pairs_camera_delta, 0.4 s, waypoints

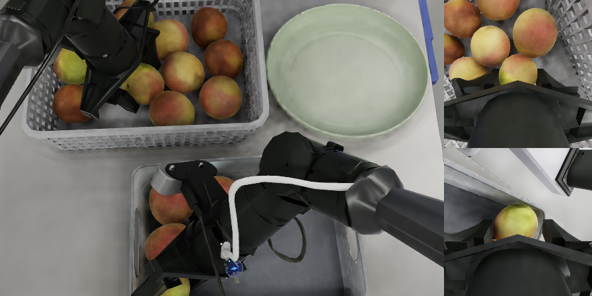R -58 153 684, -60 60 52, -62 6 -79, 63. L -110 -87 829, 25 34 91, -42 88 -21, 52. Camera 726, -2 -47 -88

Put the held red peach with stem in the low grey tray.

R: position x=+51 y=-65 z=-32 rotation rx=+9.2 ry=-4.4 rz=+0.5 grip=-1 | L: position x=+16 y=-31 z=-105 rotation rx=+11.3 ry=+8.5 rz=-1.6 grip=-4
